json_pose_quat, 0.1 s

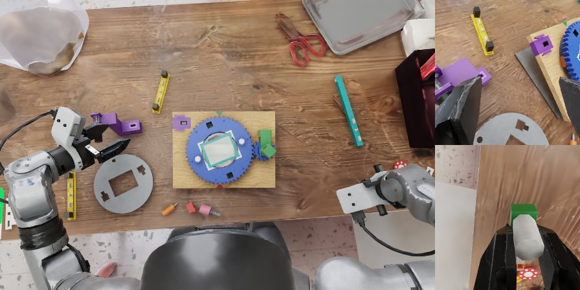R 154 -323 52, 3 -5 -100, 97 25 1, 19. L 291 211 134, 55 -65 -53, -57 -75 33, 67. Camera 106 9 737, 24 -1 -97, -5 -100 0
{"right": {"position": [0.154, -0.323, 0.052], "rotation": [0.028, 0.611, 0.791, -0.013], "gripper": 0.019}, "left": {"position": [0.291, 0.211, 0.134], "rotation": [0.287, 0.851, -0.202, 0.390], "gripper": 0.067}}

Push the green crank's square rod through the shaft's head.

{"right": {"position": [0.153, -0.306, 0.063], "rotation": [0.046, 0.521, 0.852, -0.019], "gripper": 0.000}, "left": {"position": [0.292, 0.212, 0.134], "rotation": [0.286, 0.851, -0.202, 0.391], "gripper": 0.068}}
